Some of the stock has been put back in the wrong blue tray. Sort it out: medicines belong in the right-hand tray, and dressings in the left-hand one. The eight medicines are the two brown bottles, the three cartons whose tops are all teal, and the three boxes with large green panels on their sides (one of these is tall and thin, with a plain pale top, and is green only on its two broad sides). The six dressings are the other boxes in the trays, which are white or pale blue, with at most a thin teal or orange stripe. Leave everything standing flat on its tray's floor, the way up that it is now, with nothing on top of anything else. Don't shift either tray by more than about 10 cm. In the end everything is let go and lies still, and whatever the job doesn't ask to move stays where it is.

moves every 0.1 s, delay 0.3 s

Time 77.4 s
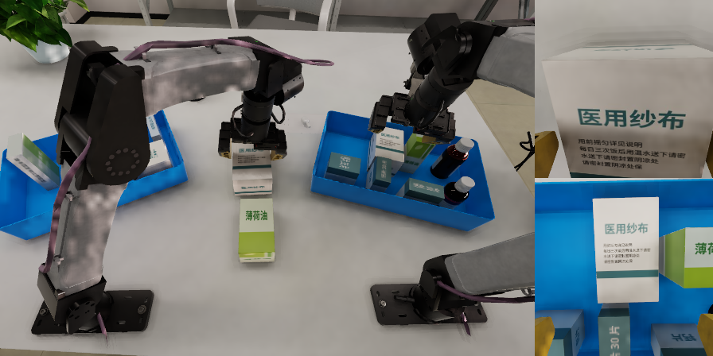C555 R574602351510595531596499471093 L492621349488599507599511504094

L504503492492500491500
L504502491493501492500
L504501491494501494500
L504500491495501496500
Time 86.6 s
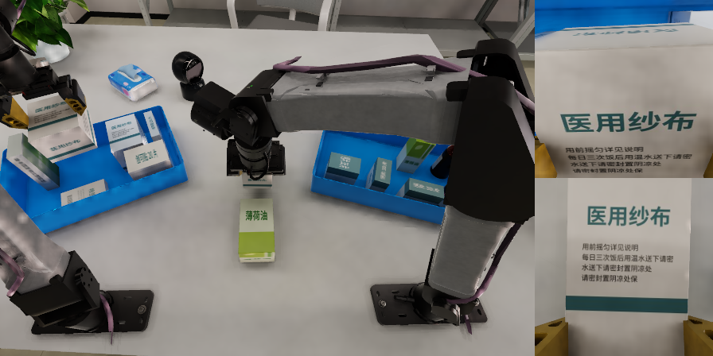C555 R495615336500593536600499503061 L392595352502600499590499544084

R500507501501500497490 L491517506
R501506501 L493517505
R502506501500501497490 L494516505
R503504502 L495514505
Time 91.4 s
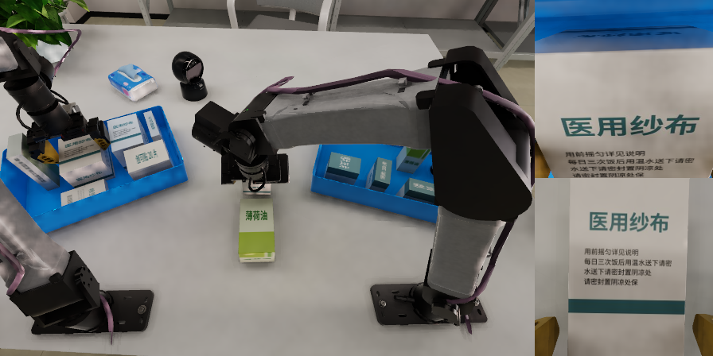C555 R495622337501591541600497503086 L389623353501600497590500543093

R504497494498497498500 L504489495497500499500
R508489492497497496500 L506479490495500498500
R509473488496497495500 L506460489495500498500
R507457486496497496500 L505444490496500498500
R504460475495498498500 L499441494500500500500
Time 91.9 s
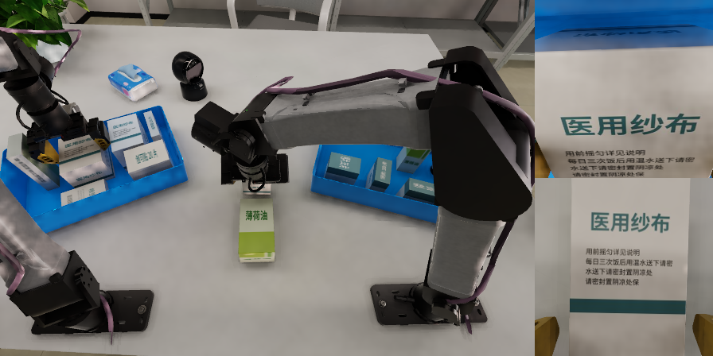C555 R495622337502591541600497503086 L389623352502600496590500543093

R504471462493499499500 L493443494504500501500
R506483454491500499500 L490450493506500502500
R504492452490501500500 L478459488510499504500
R502496453490502502500 L470467485513499506500
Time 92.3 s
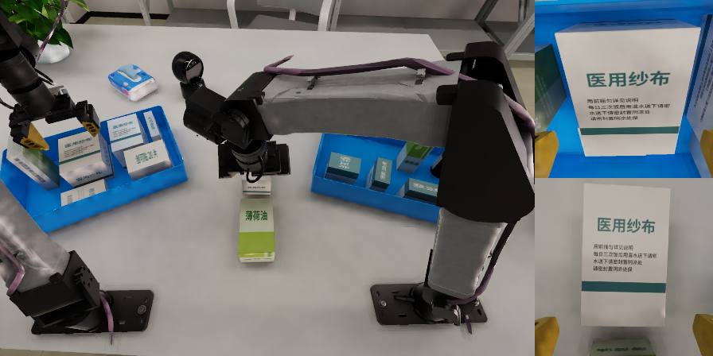C555 R495613334504592539600493504086 L389610353502600495590500543093

R501497454490503504500 L465474483515500507500
R503497464491503503500 L475483490512501506500
R505501469492503502500 L477488499513502507460
R505503473493503502500 L479491506513503507460
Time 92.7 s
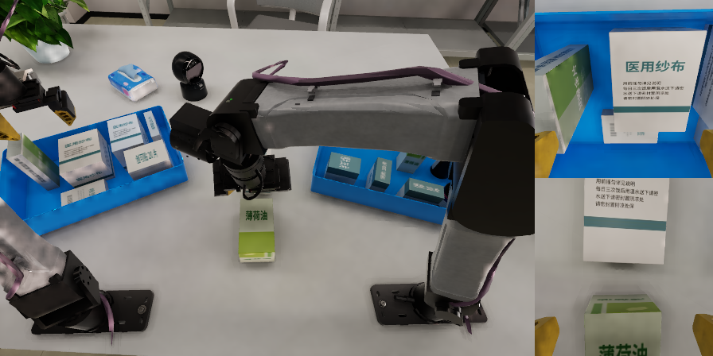C555 R494612322506594533600492505086 L381600349498600503589500545093

R505504473493502502500 L479491506514503507472
R504502475493501502500 L478488506514502507492
R503500479494501503500 L482487506513501506500
R503500482495501503500 L490489506511502504500
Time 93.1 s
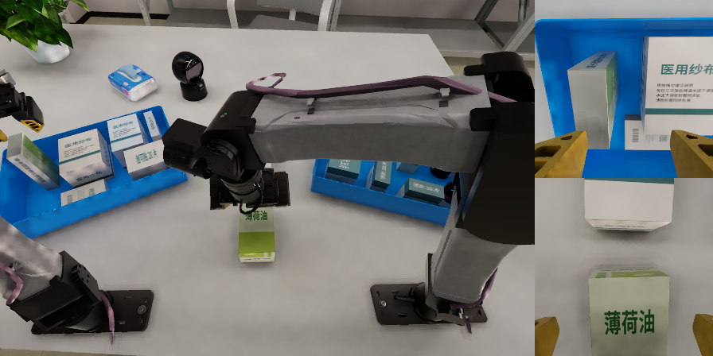C555 R494613315506595529600493503086 L373599345493599511589501546052

R504501484495500502500 L496492504508502502500
R503501486495500502500 L499495501506502501500
R502502487496500502500 L499495500506502501500
R502503487496500502500 L500495498506501500500
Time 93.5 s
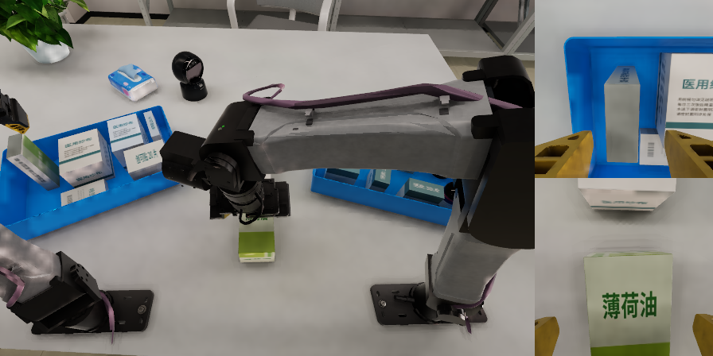C555 R494615311506596527600493502086 L368599345489598517589502546047

R502503487496499502500 L500493500506501501500
R502501489496499502500 L500491502506501501500
R502499490496499503500 L500490505506501501500
R501498491497499503500 L501489505506501501500
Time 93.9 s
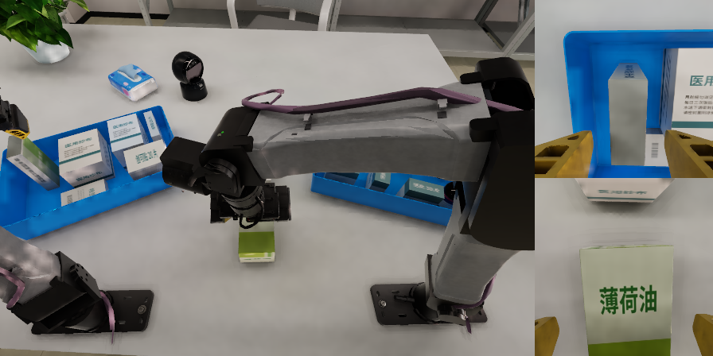C555 R495616310507596526600493502086 L367601343489598517589502546047

R502498491497499503500 L501489505505501501500
R501497491497499503500 L501489504505501501500
R502497491497499502500 L501489504505501501500
R501496491497499502500 L501489504505501501500
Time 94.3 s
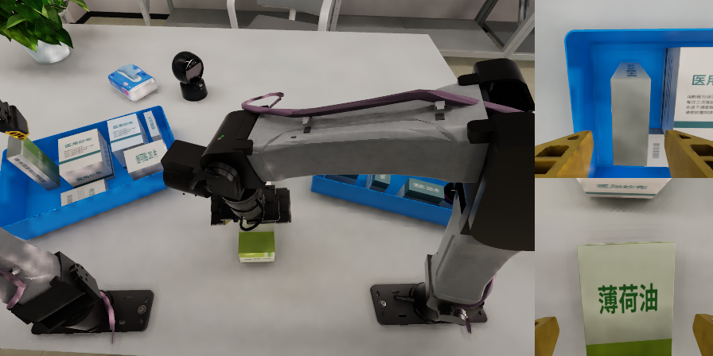C555 R495617309507596525600493502086 L367601343489598518589502546047

R502496492497500503500 L501489504505501501500
R502496492497500502500 L501489504505501501500
R502496492497499502500 L501490504505501501500
R502496492497499502500 L500493504504500500500
R502496492497499502500 L500497503
R502496492497499502500 L499499502
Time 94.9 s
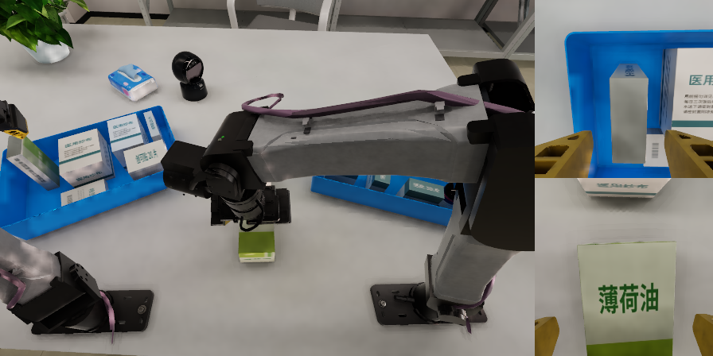C555 R495617309507596525600493501086 L367600343489597520589501545047

R502496492497499502500 L499499502
R502496492497499502500 L499499502
R502497492497499502500 L499499502
R502498494 L499499502
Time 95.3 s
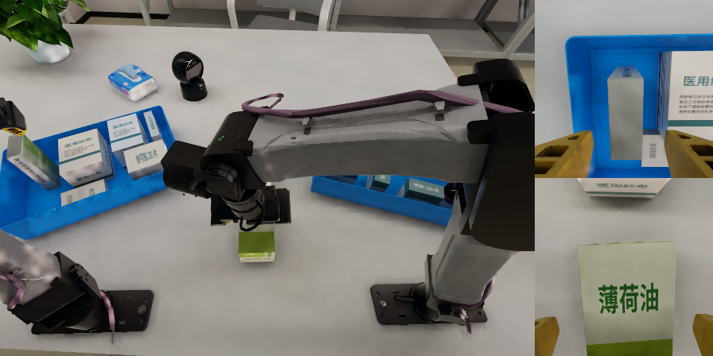C555 R495617309506597525600493501086 L368598343489597522589500545047

R501500497 L499499502
R501502498 L499499502
R501502499 L499499501
R501502499 L499499501
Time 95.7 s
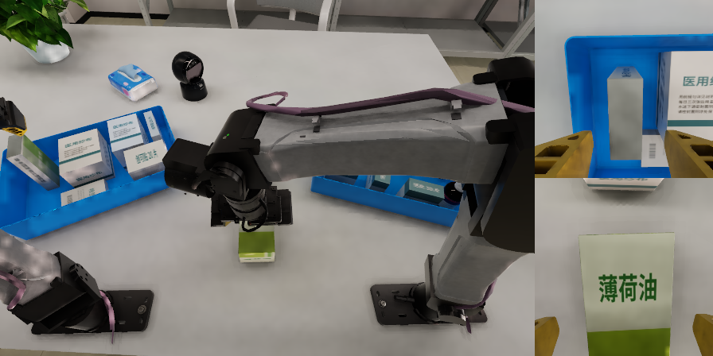C555 R495616307504597524600495502087 L368598343489597522589500545047

L499499501
hold
hold
hold
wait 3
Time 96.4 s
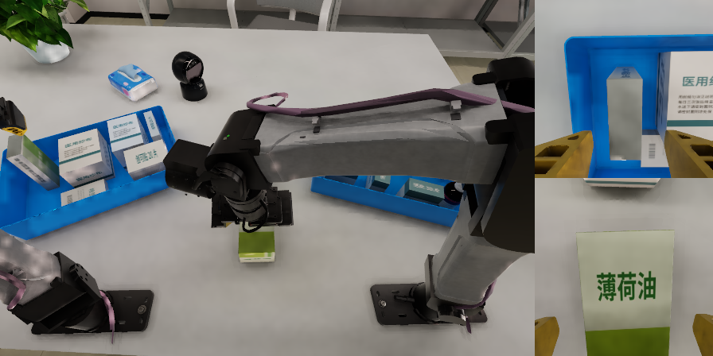C555 R495616307505597523600495502087 L368598344489597522589500545047

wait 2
R497509501501500502508 L496510505502500502500
R494519501501500505508 L493519509503500503500
R495527501501500506505 L495530506502500502500
R493528502502500507500 L498537501
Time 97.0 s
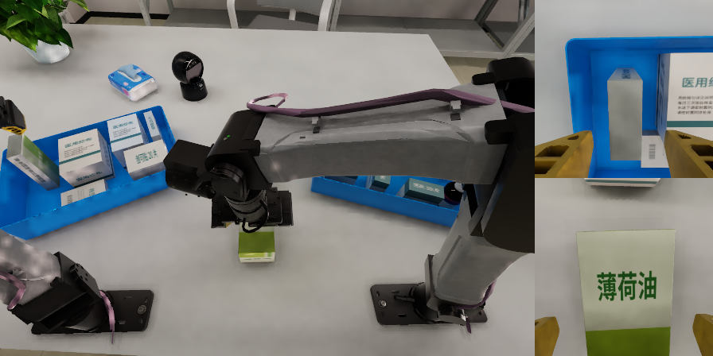C555 R495616307504597523600495502088 L367598344489597523589500545047

R494520502502500506500 L501532498
R495512502502500504500 L502524497499500500500
R496504502501501503500 L502514497
R498500501 L502509497499500499500
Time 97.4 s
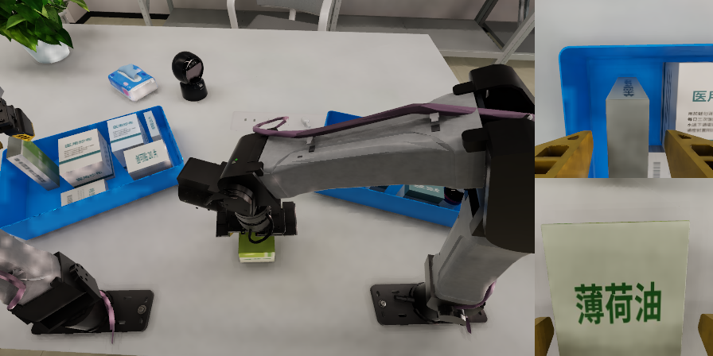C555 R497625306503597523600496502093 L366606345487596525589500545047

R499500501501500501460 L503507496498500499460
R499499500501500500460 L503506495498500499460
R499499501500500500460 L503506495498500499474
R499499501500500500460 L504506495498501499480
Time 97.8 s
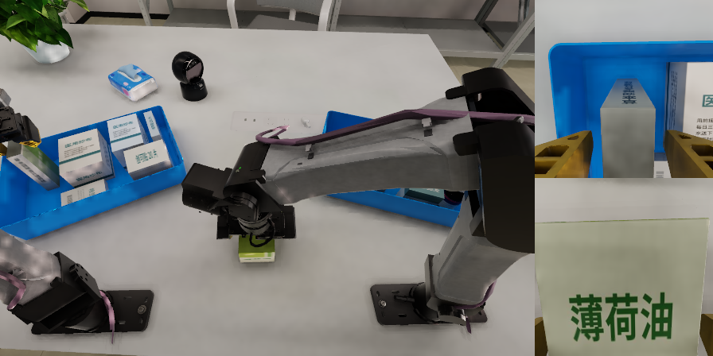C555 R496628306501597523600498502084 L366609345487596525589500545036

R499499501500500500460 L503506495498501499480
R499499501501500500460 L504506495498500499480
L503506495
L503506495
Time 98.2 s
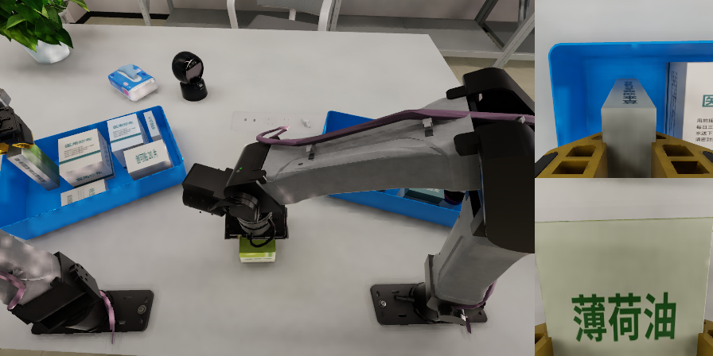C555 R496628306501597523600499502064 L366609345487596525589500545021

R503492500500500498490 L507497491496500497490
R506485499500501497490 L510488486493500496490
R508472499499501496490 L511468485493501495490
R507460499499500496490 L510452487494501496490
R507450502500501498490 L521447487496502497490
R510447504 L533452484496503497490
R515455509500502498490 L547471480495504497490
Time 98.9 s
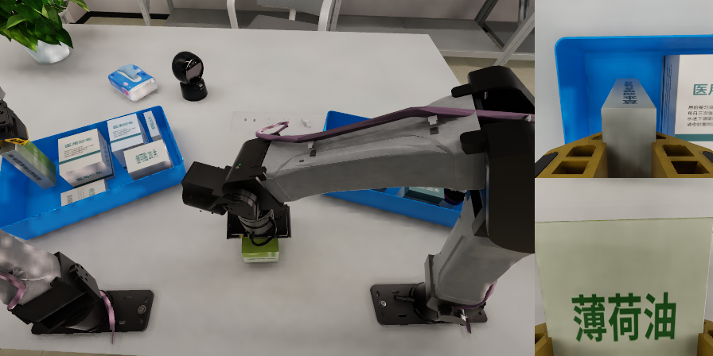C555 R498625306504597523600496502064 L367602344488597523589500545021

R519465514500503498490 L554482481496505498490
R521473517500503498490 L552490482498504500490
R522480521500503498490 L549498480496503499490
R519483522500502499490 L546502480495502499490
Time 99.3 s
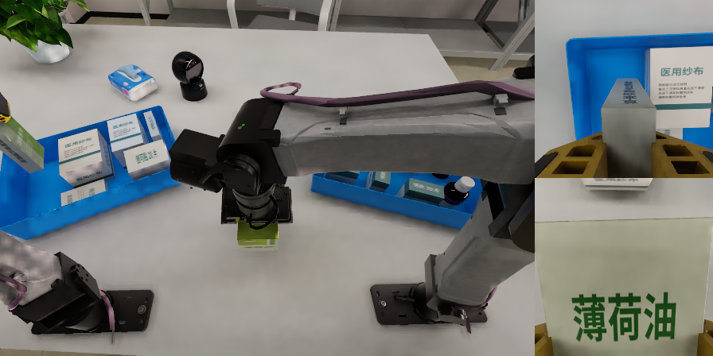C555 R497610307501597523600498502064 L374587343489596525591500541021

R519485523500502500490 L544503480495501500490
R514488518 L533505481495500500490
R515489517500501501490 L532504481495500500490
R517490518 L533503481495500501490
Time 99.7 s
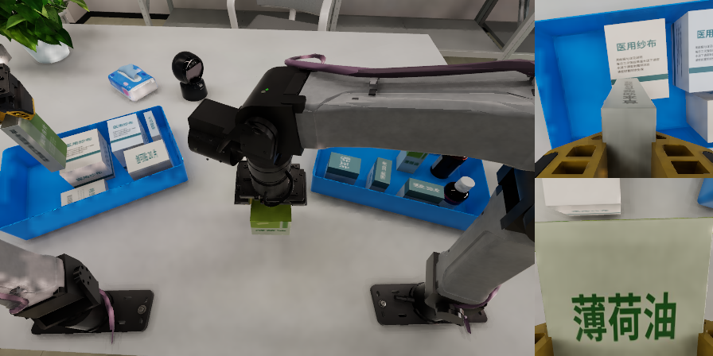C555 R504606313504597523600497497064 L391583340492596527594498535021

R521491521500502500490 L539504479495501501490
R519494516 L532504481495500501490
R519496515499501498490 L529504480496499501490
R521498516499501498490 L531505481495499502490
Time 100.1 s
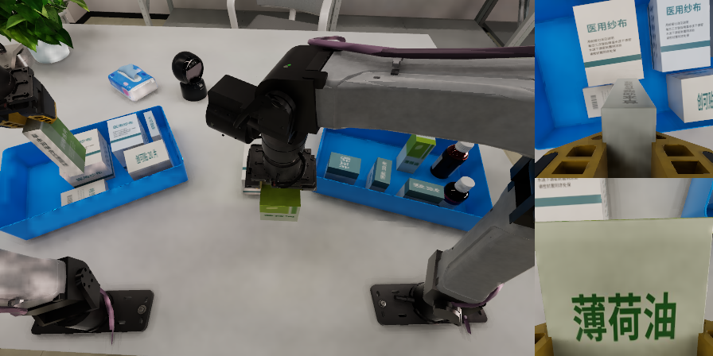C555 R508603319502597523600499494064 L402582337493596527595498531021

R524497520499502498490 L536506480495500503490
R520497516 L528506483496499502490
R518496515499501499490 L525506482496498503490
R519497516 L527507482496498503490
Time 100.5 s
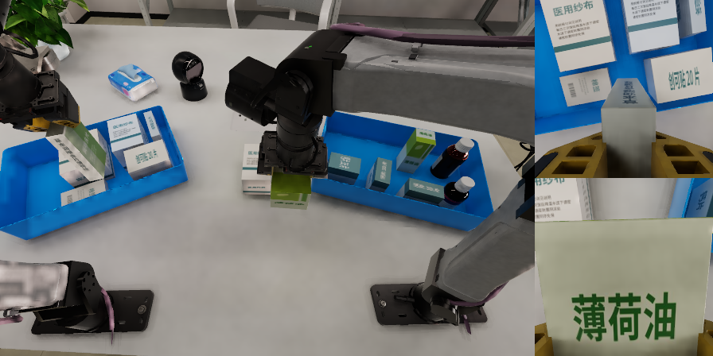C555 R514601325503597523600499491064 L415581334495596527596498526021

R523497519499501500490 L535506481496500504490
R520497516 L525507483496499503490
R518497515499501500490 L522507484497497504490
R517498516 L524507484498497504490
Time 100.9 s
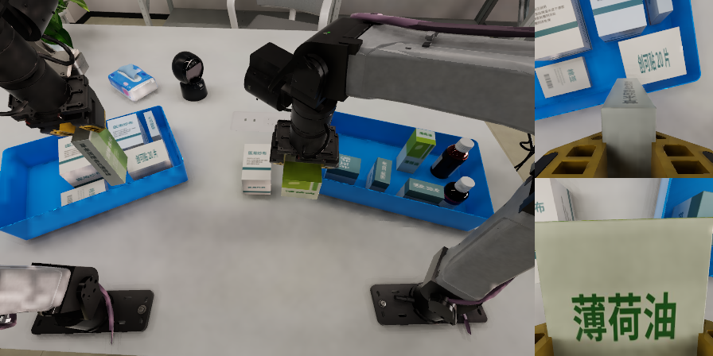C555 R519601330505597523599498488064 L427581331497596527598497522021

R520498519499501500490 L533507483498499504490
R517498517 L523508486498498504490
R516497517500501500490 L520511489498496504490
R515496518500501501490 L523515490499497505490
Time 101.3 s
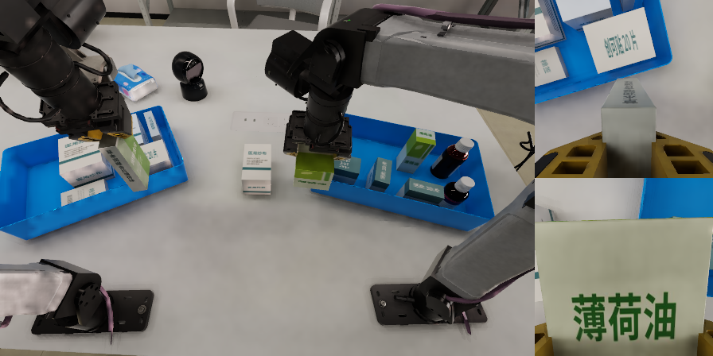C555 R526600335506598521599498485064 L439581327498596527598497517021

R518496522 L530519490499499505490
R515496520500501501490 L525518493499499505490
R513495521500501501490 L524518495500497505490
R512494522 L526518494500498505490
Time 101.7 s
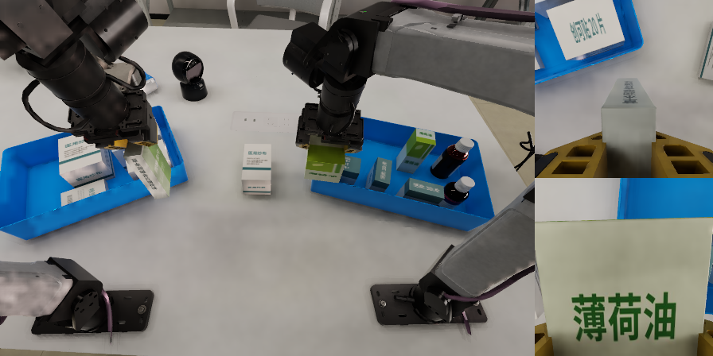C555 R532600340507598520598497482064 L450582323500596527599496514021

R516496525500501501490 L532520492501499505490
R515499521 L524518494500499505490
R514500521499501500490 L524517495501498505490
R514500522499501500490 L525517494501499505490
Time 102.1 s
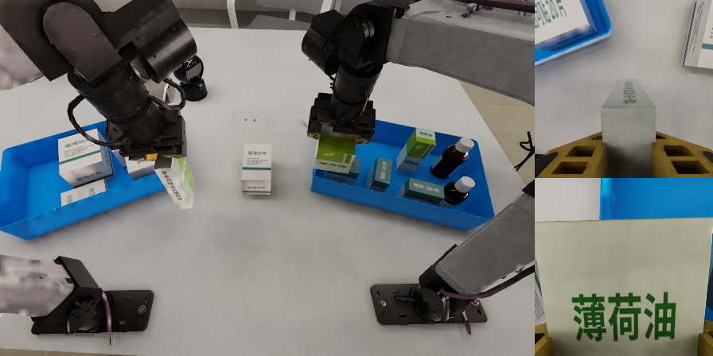C555 R538599345506598521598498479064 L462586320501597526599496511021

R517499525499502500490 L531518492502500505490
R515500521 L526514494502500504490
R515500520498501500490 L527512496503499503490
R516500521 L529511497503499503490
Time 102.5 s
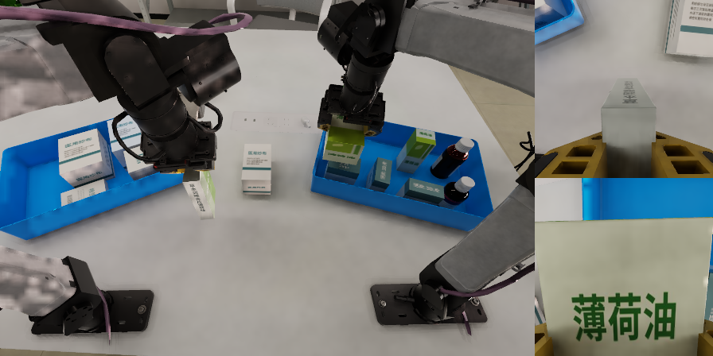C555 R543599350507598520597498476064 L472591317501597524600497508021

R518500524499501501490 L532513496503500503490
R516501521 L527512495503501504490
R512502518499501500490 L520512497503500504490
R508503517 L515510498503500504490
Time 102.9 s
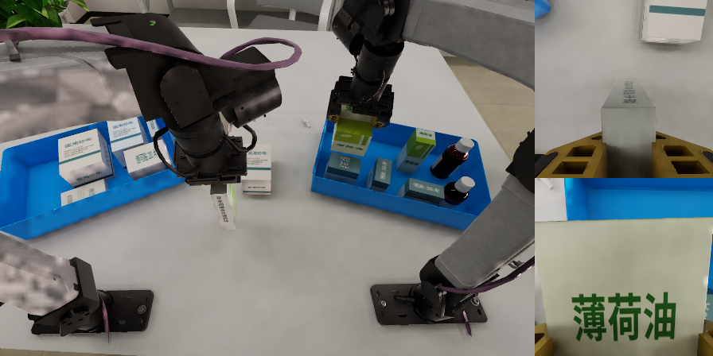C555 R549598356508598519596498474064 L483594314501597524600497506021

R508504517 L513511499504500504490
R509504515499501501490 L511511499503500504490
R507503514 L508509500503500504490
R504502512 L505507502503499504490
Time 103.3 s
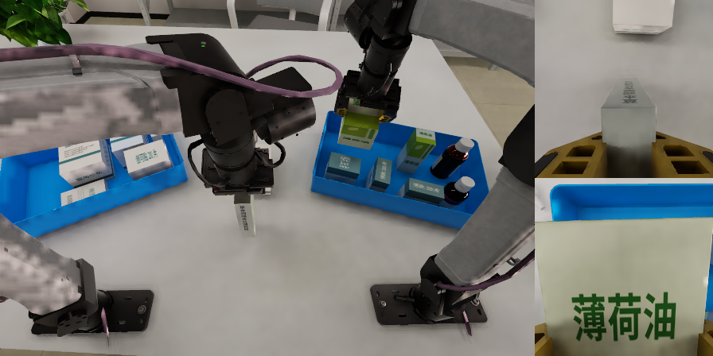C555 R553598360508598519596498472064 L492598312502597523600497503021

R503503510 L502508501503499504490
R503505509 L500510500503500505490
R504507509 L499512500503500506490
R504509509 L498514499502500507490
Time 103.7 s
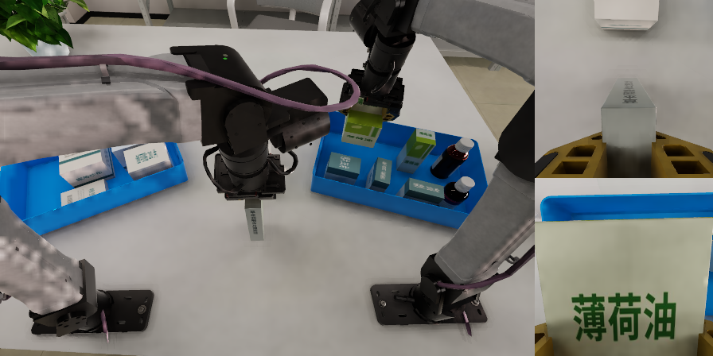C555 R555599362508598518596498471064 L496599311503597523600496503021

R503509509 L496514500502500507490
R502509507 L494512500502500507490
R502510506 L493509501503500506490
R502510506 L492509500502500506490
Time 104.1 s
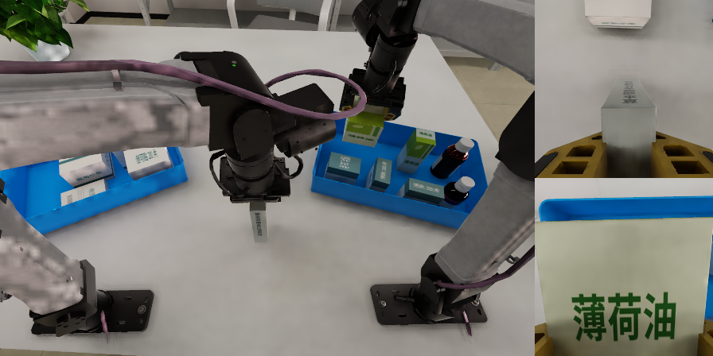C555 R556599363508598519596498471064 L498601310503597524600496502021

R502509506 L492509500502500507490
R502509506 L491509500502500507490
R502508506 L491509500502500507490
R502508506 L491509500502500507490
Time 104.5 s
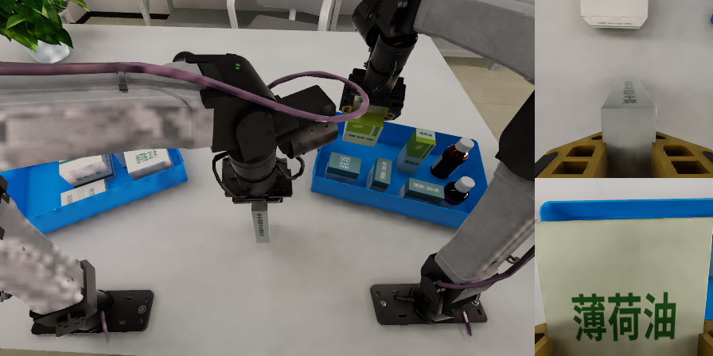C555 R556599363508598519596498471064 L499601311504597524600496502021

R502508506 L491509500502500507490
R502508506 L491509500502500507490
R502508505 L491509499502500507490
R501507505 L493507499501499505490
R500503504 L495503500501499503490
R499501502 L496501500
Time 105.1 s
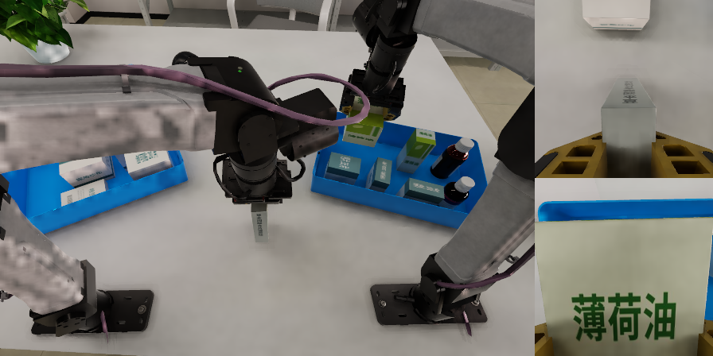C555 R556600363508598518596498471064 L498602311502597525600498502021

R500501502 L496501500
R500501502 L496501500
L496501499
L496501499
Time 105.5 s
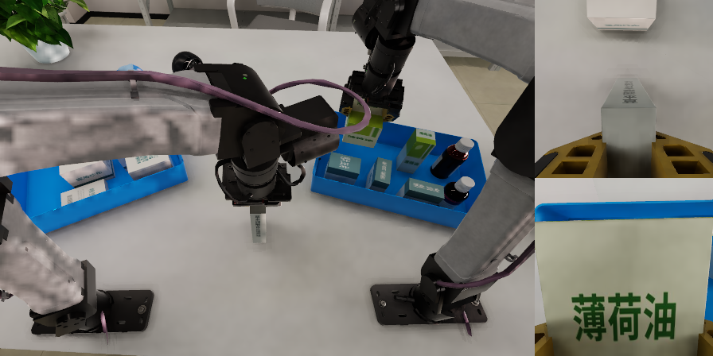C555 R557601364508598517596498471064 L498603311500597526600500502021

L496501499
L496501499
L496501499
L497501499
L498500499
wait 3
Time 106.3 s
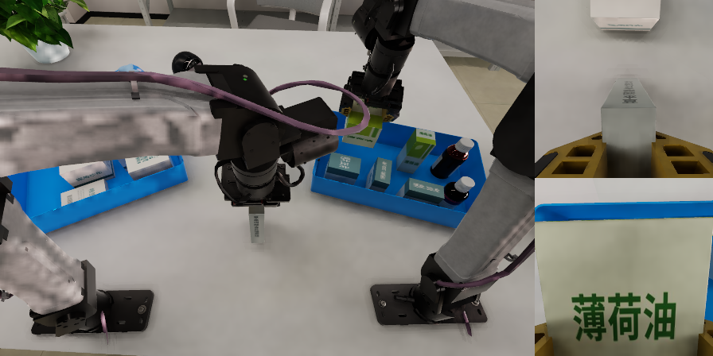C555 R557602364507598517596498471064 L497603311499597526600501503021

hold
R499507505502500500490 L501503501500500499490
R497516509504501501490 L503507502
R497530510505501501490 L503511502
R497541508505501501490 L504512502500501497490
R498531508505501501490 L505509503
